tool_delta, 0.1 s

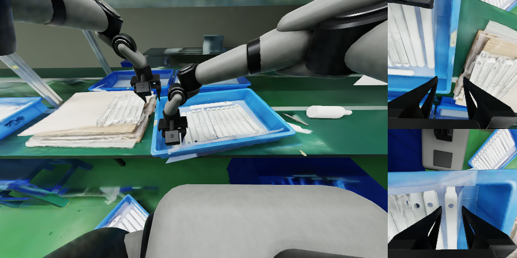R -76 348 279, 3 99 -15, -99 1 -14, 42. L -184 243 423, -1 100 3, -97 0 -23, 54. Base. Camera 396, -1 71 70, 100 1 0

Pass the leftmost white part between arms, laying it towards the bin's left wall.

R497495516499500499500 L500500500500500500499
